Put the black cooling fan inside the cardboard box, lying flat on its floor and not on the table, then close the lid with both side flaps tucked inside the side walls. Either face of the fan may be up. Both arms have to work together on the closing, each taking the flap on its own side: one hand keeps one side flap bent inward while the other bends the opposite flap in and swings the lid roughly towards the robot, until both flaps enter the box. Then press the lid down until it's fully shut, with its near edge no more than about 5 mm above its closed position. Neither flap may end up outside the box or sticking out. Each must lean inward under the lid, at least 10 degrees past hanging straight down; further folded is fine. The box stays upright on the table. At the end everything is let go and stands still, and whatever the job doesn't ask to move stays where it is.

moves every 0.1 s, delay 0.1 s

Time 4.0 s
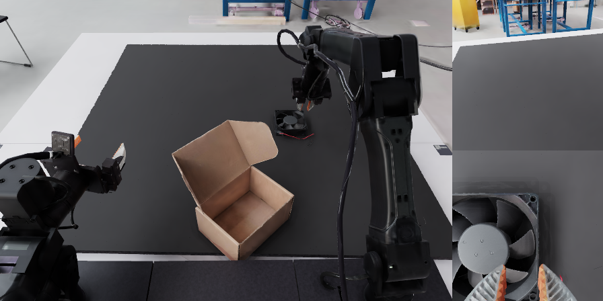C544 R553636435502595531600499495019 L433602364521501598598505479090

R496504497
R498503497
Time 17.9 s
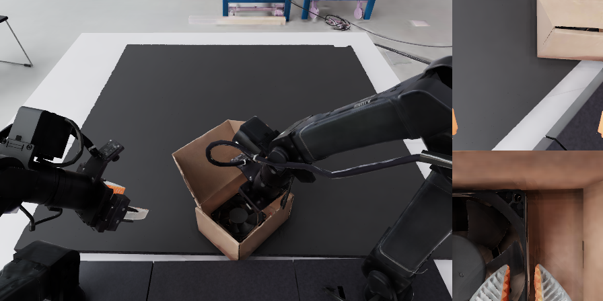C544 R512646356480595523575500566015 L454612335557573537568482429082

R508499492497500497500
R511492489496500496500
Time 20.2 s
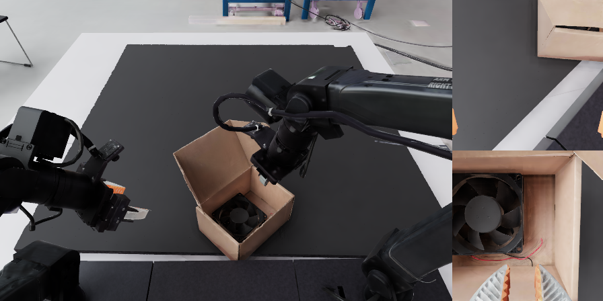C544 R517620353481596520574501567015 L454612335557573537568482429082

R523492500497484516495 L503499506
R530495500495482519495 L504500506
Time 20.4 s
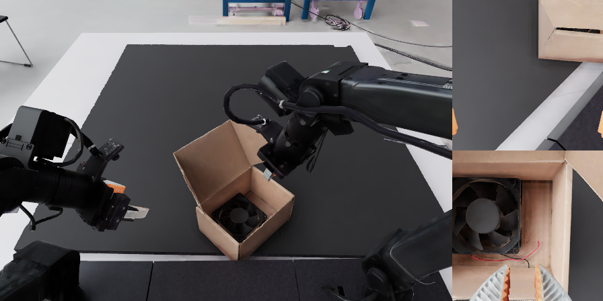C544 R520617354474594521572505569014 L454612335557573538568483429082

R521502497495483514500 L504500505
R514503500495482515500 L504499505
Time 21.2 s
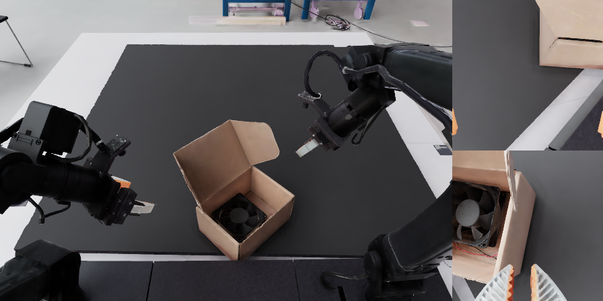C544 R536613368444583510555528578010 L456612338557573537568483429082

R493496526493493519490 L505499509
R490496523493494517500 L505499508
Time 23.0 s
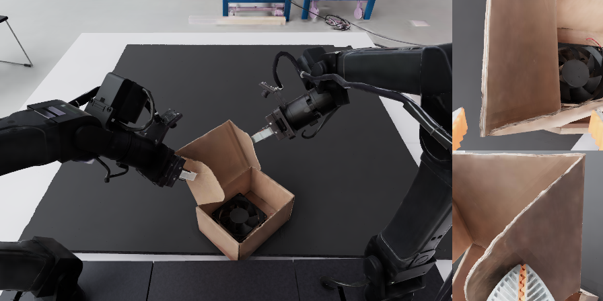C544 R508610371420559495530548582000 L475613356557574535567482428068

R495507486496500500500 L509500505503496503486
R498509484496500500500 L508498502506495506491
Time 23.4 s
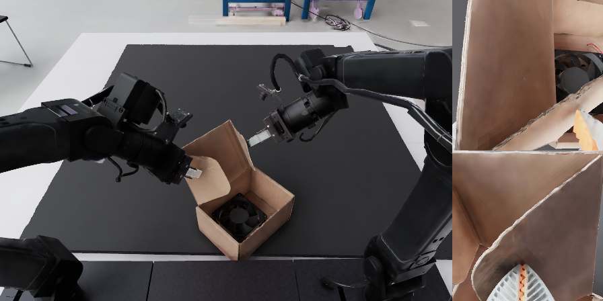C544 R507610369419559495530549582000 L479613356554575537568487428051

R505512478 L512497496513494511490
R506513478 L513497495514494511493
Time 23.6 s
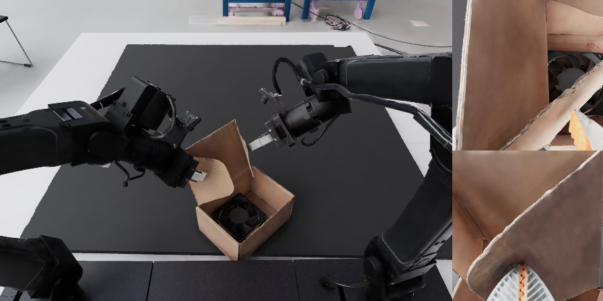C544 R508611367419559495530549582000 L481613354552575540568491427047

R507515479 L513501494515494511489
R507516480 L513503494515493511492
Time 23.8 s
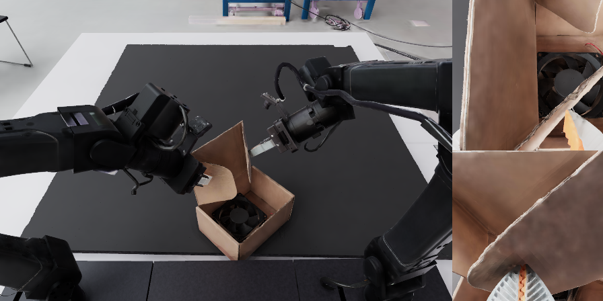C544 R509612363419559494530549582000 L485612351548575545567502426039

R506518481 L513504495515494511492
R506519482 L512505496515494511500
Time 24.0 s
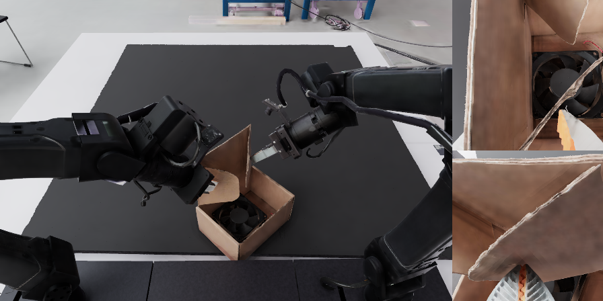C544 R510614360420559494530550581000 L488613348544575550566511426032

R506520482 L511506497515494511500
R506521481 L510508496514495510500
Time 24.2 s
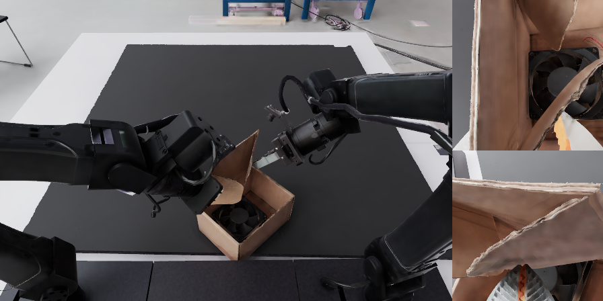C544 R511616359420559494530550581000 L490614346540575553565517426030

R508516485498497500500 L510508492510495506522
R510510490498496500500 L511506488506495503522
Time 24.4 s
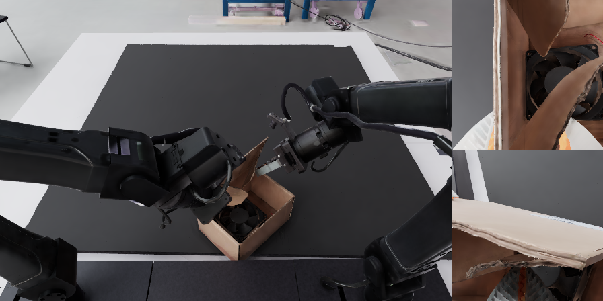C544 R512619356420559494531550581000 L493617344535573558563527427035

R520505500498495501500 L513503486503495500532
R529504505496494501500 L515501486503495500521
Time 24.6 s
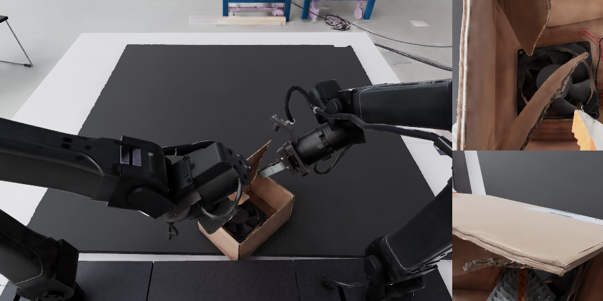C544 R514619356420560494530548582000 L496618341535573559563529428056

R533500512496495502500 L513503486502495500528
R533498511495495502500 L512505486502496501518
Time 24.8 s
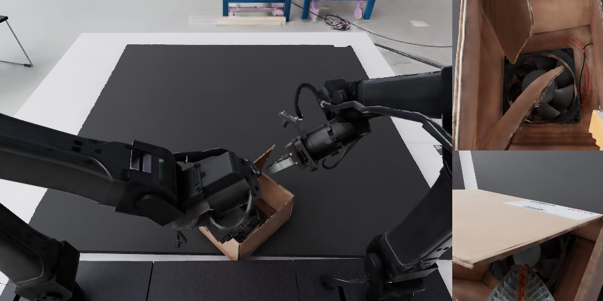C544 R518620359421560494531548582000 L498618339535572560564528428071

R526497505494495503500 L508506489502496502510
R524492505493496503518 L508508490502496502500
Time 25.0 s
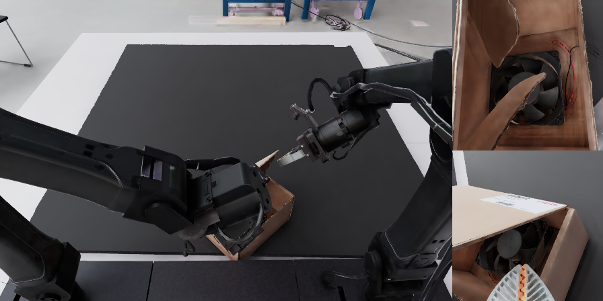C544 R526619365421561495531547583000 L502619335536572560564528428088

R523488506493497503518 L508510490502497502500
R516490502493498503513 L505509493503497502500
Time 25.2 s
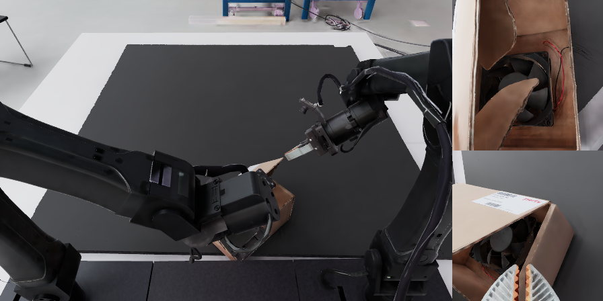C544 R530617368420560495530547583010 L504620333536572560564527429089

R513493501493499502519 L506513492503497501500
R511496499492499502519 L510515492503497500500
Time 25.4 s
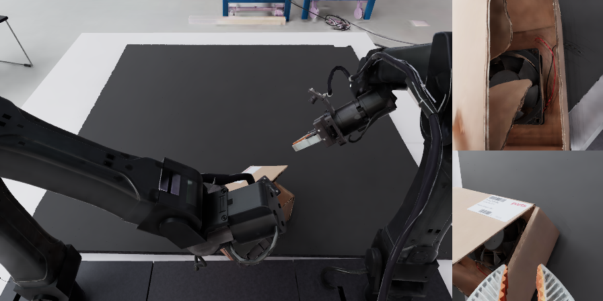C544 R534614372420560496530546584021 L506621331535572560564528429089

R510498501492499501528 L512521491503498500500
R509500501493500501519 L512524491
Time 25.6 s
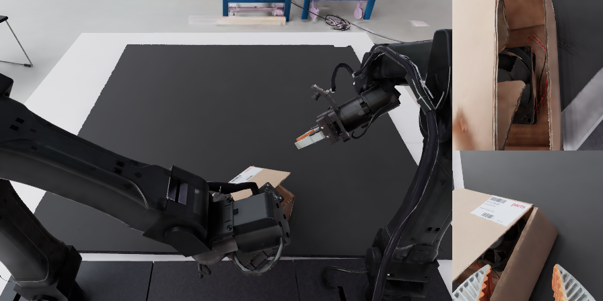C544 R536612373420559496530546584039 L507624329535572560564528429089

R504503495492499501510 L508516496502498499500
R502504493492499501519 L503517499503498500500
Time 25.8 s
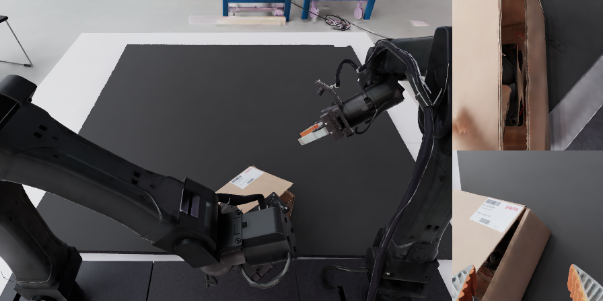C544 R537611375420559497530545584053 L510628327535572560564528428089

R501505494492499501518 L498517501503498501500
R502505495492500501510 L495522501503499503500
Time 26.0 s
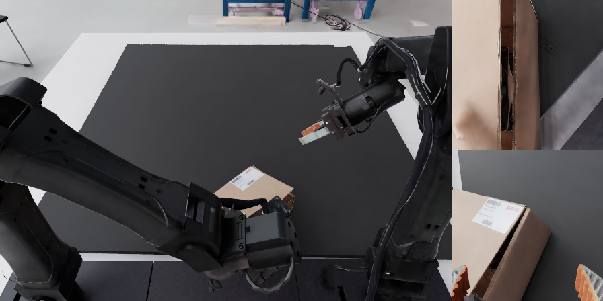C544 R538611375420559496530545584066 L511628327537571560565526429089

R501506495492500501500 L491523501503499504500
R501506494492500501519 L490520502503499505500
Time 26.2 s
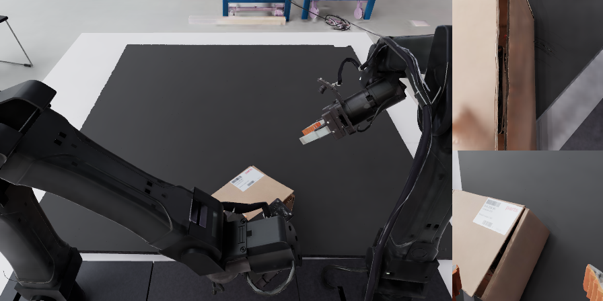C544 R538611376420559496530545584071 L512631327537571560565526429089

R500506493492500501518 L490518502503499505500
R500506493492500501510 L490518502503499505500
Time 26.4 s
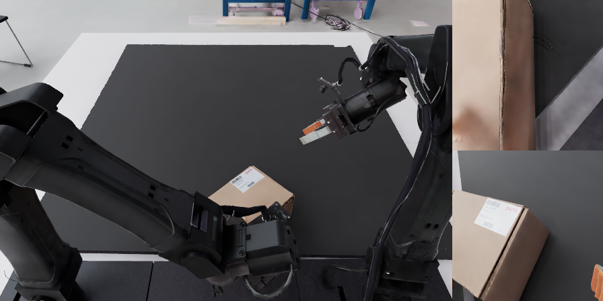C544 R538611376420559496530546584080 L511632327537571560565526429089

R500507494493500501500 L489519502503499505500
R500506494493500501500 L488521502503499506500
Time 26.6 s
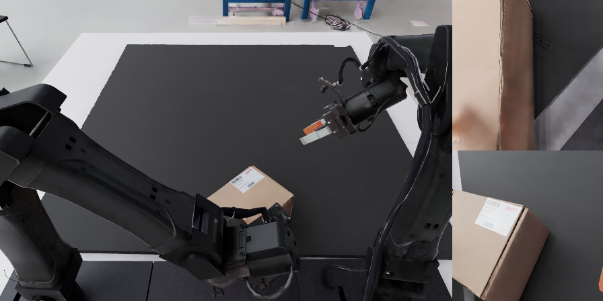C544 R538611376419559496530546584089 L512633327537571560565526429089

R500506494493500501500 L488522502502499507500
R499506494493500501500 L488521501501499507500
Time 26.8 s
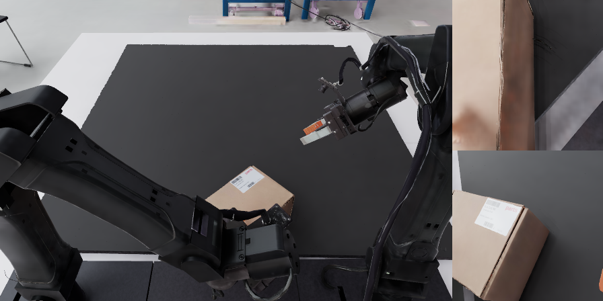C544 R539611376419559496530546584089 L512633327537570561565527429089

R499506494494499501500 L488521500500500507500
R499504496496499500500 L488521500499500507500
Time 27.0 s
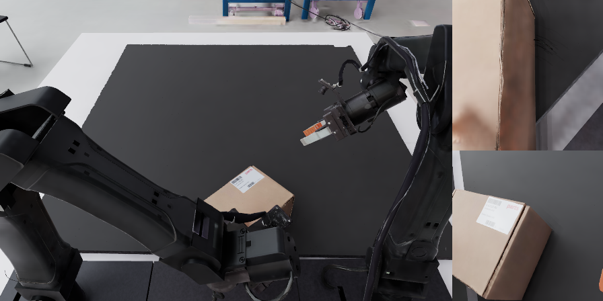C544 R539611375419559495530549582089 L512633327537569562565528430089

R499502497 L488521500499500507500
L488521500499500507500
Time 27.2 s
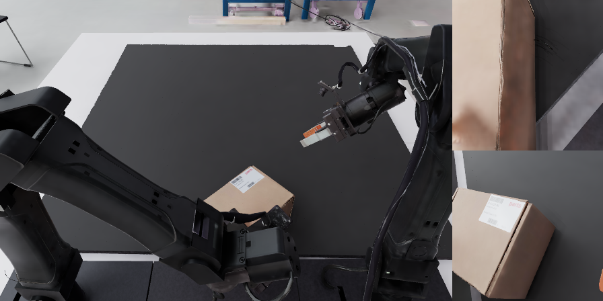C544 R539612375419558493529550581089 L512633327537569562565528430089

L488521500499500507500
L488521500499500507500
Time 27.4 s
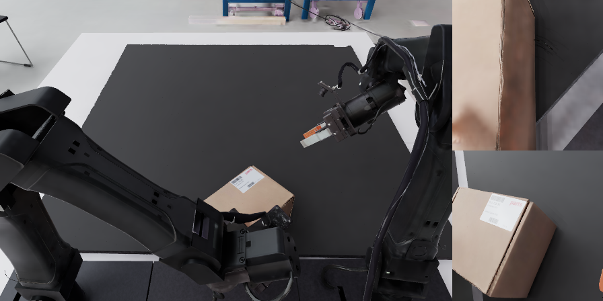C544 R539612374419558493529551581089 L512633327537569562565528430089

L488521500499500507500
L481511500499499510500
L474501499499499514500
L464482496499498514500
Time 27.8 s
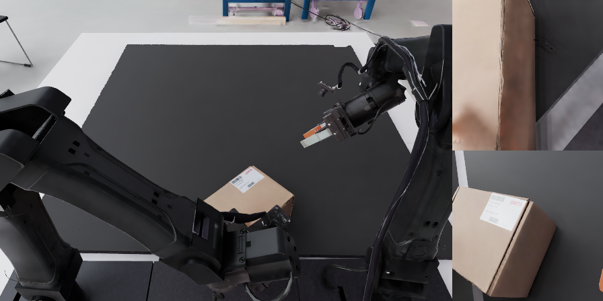C544 R539612374419559493529551581089 L511633327536569562565529430089

L457463494500497512500
L456451488500498505500
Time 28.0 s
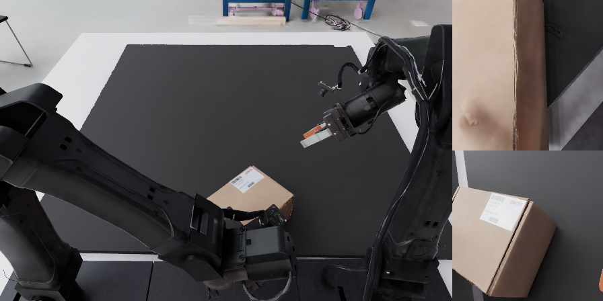C544 R539612374419559493529551581089 L509632327532572562564532430089

L456450482501499502500
L455463481502499503500
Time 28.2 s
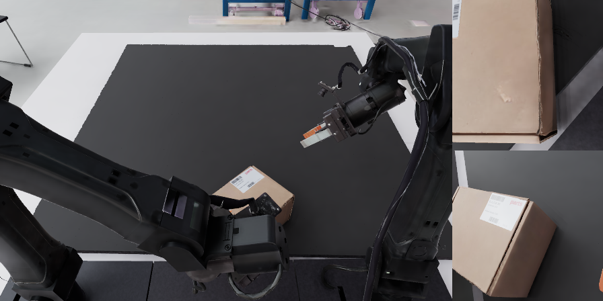C544 R539612374419559493529551581089 L505623325533572561564530430089

L457473484503499504500
L468487494504498505500
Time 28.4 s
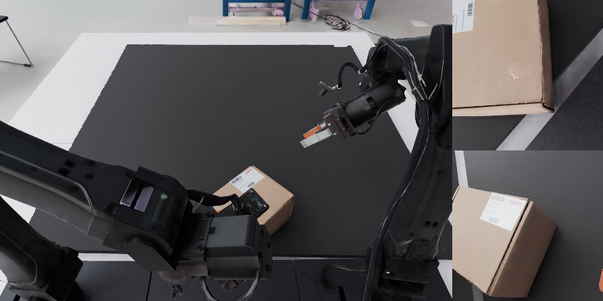C544 R539612374419559493529551581089 L500615320537572559564526428089

L477494502504497505500
L485498507504496505500
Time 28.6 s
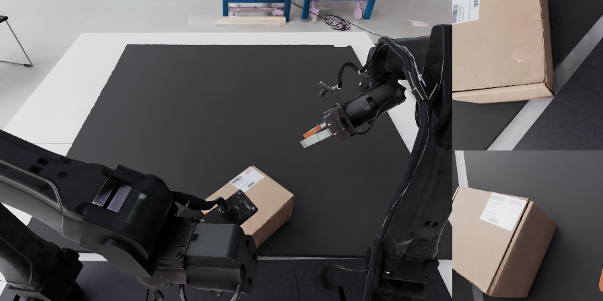C544 R539612374419559493529551581089 L495612317537573558563526427089

L490499506504497504500
L492498505504498503500
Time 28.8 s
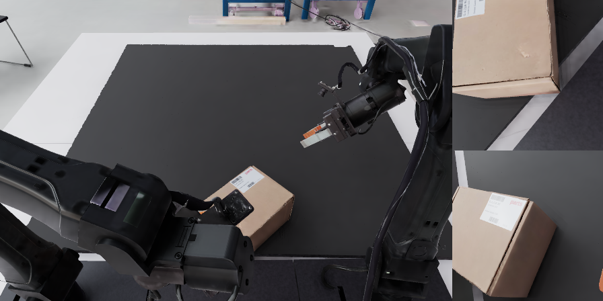C544 R539612374419559493529551581089 L494612317535573559564527428089

L493498505505498502500
L495498504504499502500
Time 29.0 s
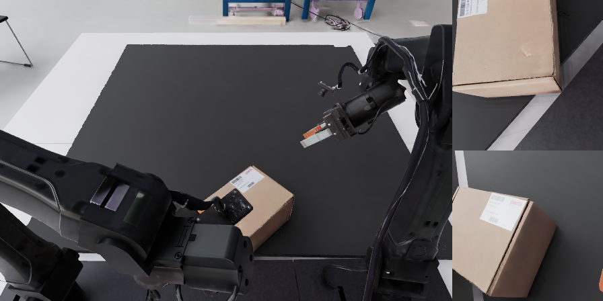C544 R539612374419559493529551581089 L493612317535573559564527428089

L497499503503499502500
L499500502
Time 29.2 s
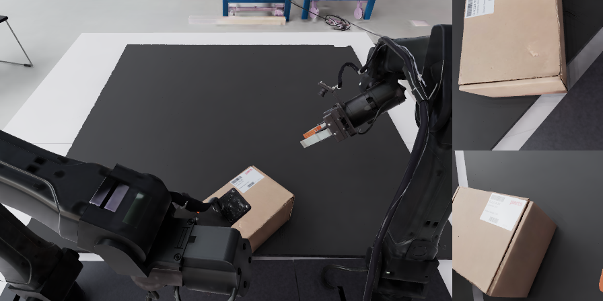C544 R539612374419559493529551581089 L492611318533572561564530430089

L500500500
hold
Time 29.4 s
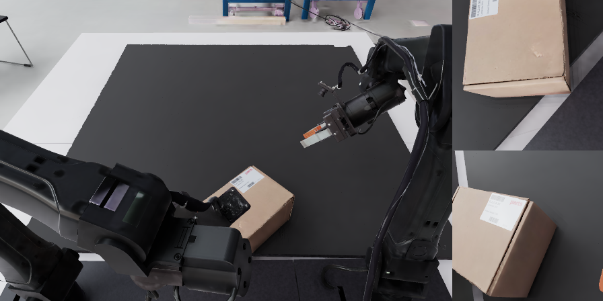C544 R539612374419559493529551581089 L492611318533571562565531430089

hold
hold
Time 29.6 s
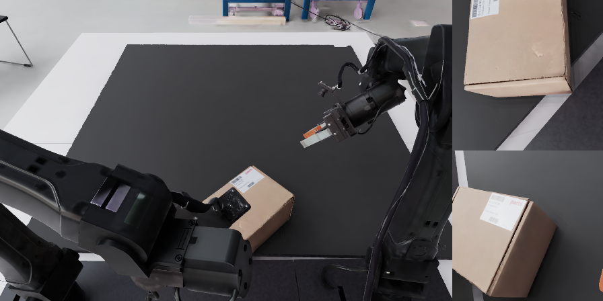C544 R539612374419559493529551581089 L492611318532571562565531430089

hold
hold
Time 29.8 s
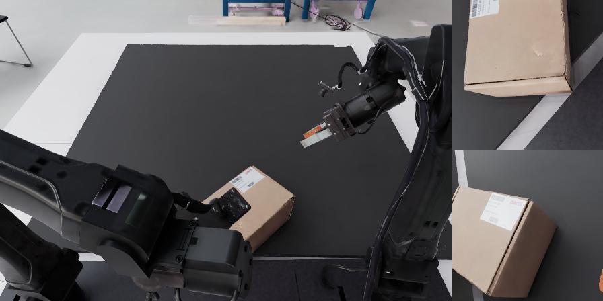C544 R539612374419559493529551581089 L492611318532571562564532430089

hold
hold
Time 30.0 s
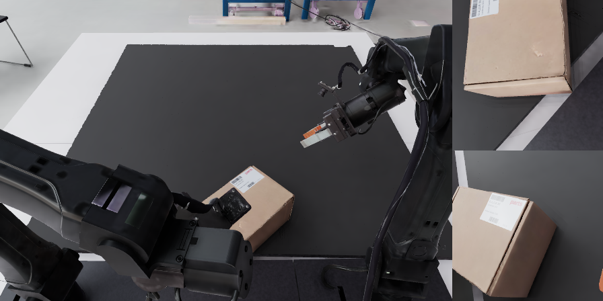C544 R539612374419559493529551581089 L492611318532571562564532430089

hold
hold
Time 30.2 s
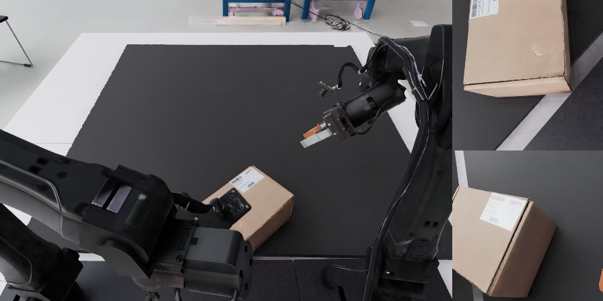C544 R539612374419559493529551581089 L492611318532571562564532430089

hold
hold
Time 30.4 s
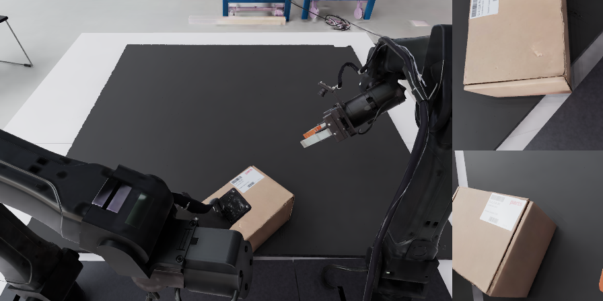C544 R539612374419559493529551581089 L492611318532571562564532430089

hold
hold
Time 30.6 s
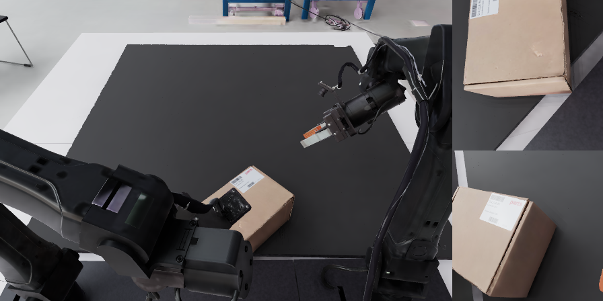C544 R539612374419559493529551581089 L492611318532571562564532430089

hold
hold
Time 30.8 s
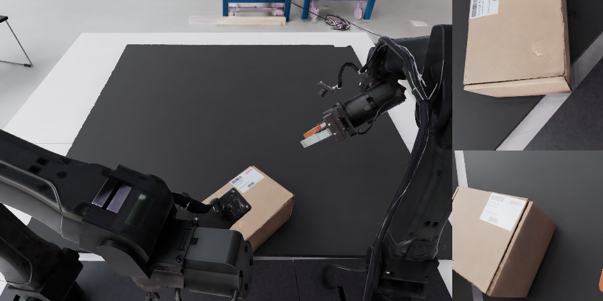C544 R539612374419559493529551581089 L492611318532571562564532430089

done
